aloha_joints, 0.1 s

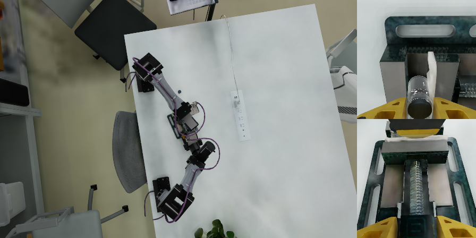R joints 42 100 43 0 -47 -48, 182 -28 47, -21 79 -58, 97 25 -2, 29. L joints -60 102 71 -59 0 -74, 159 80 63, -1 1 -100, 26 -97 -1, 18. Camera 127 -18 1262, 1 7 -100, 99 -17 0
[-1.040, 1.784, 1.233, -1.031, 0.002, -1.296, 0.19, 0.725, 1.753, 0.744, 0.007, -0.817, -0.834, 0.31]

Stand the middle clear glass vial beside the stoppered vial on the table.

[-1.038, 1.768, 1.268, -1.082, 0.002, -1.294, 0.08, 0.725, 1.753, 0.744, 0.007, -0.817, -0.834, 0.20]
